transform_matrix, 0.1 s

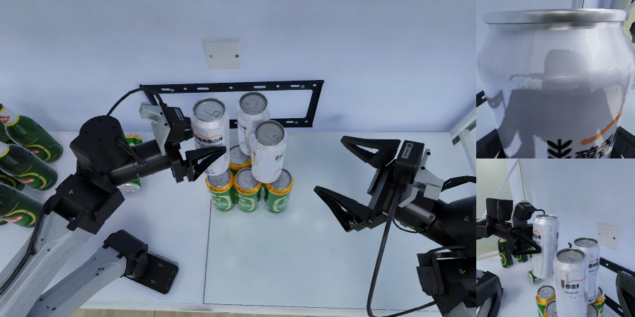R 239 -45 366, 17 98 9, 99 -17 -2, 98. L 247 179 314, 73 -67 -14, -67 -74 9, 66. Camera -1 3 787, 42 21 -88, 37 -93 -5
right matrix: 0.002 0.985 0.172 0.239 -0.097 -0.170 0.981 -0.045 0.995 -0.019 0.095 0.366; gripper: 0.098
left matrix: 0.159 -0.668 0.727 0.247 -0.030 -0.739 -0.673 0.179 0.987 0.085 -0.137 0.314; gripper: 0.066

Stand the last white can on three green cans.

right matrix: 0.003 0.985 0.171 0.239 -0.097 -0.170 0.981 -0.045 0.995 -0.019 0.095 0.366
left matrix: -0.033 -0.687 0.726 0.245 0.000 -0.726 -0.688 0.165 0.999 -0.023 0.023 0.353; gripper: 0.025
